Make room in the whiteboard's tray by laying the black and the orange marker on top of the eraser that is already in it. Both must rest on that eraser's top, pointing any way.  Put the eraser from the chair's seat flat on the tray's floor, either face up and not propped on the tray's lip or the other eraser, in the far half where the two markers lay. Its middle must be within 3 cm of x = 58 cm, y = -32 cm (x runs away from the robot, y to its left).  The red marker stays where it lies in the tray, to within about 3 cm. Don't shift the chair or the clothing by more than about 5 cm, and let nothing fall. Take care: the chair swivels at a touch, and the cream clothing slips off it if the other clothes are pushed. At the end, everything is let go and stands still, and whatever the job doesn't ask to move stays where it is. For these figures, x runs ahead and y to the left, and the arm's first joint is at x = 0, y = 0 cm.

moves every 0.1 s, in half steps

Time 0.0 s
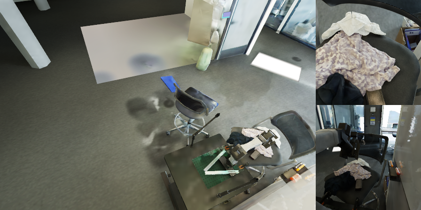C550 R758849424570564532541501409074

R509500480498504500500
R518502461498508500500
R536502428496516503492
R545504408495520505492
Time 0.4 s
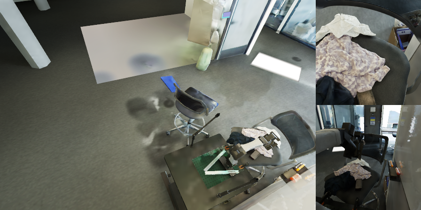C550 R762848415573563526534500406066

R553508397493520507492
R553518393491520509495
R553524391492518511491
R553522391492518511500
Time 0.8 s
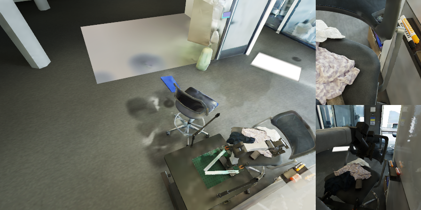C550 R771848396575565512518497402053

R553520393492518511492
R552522397494518511500
R542522415495514509494
R532522433495510509500
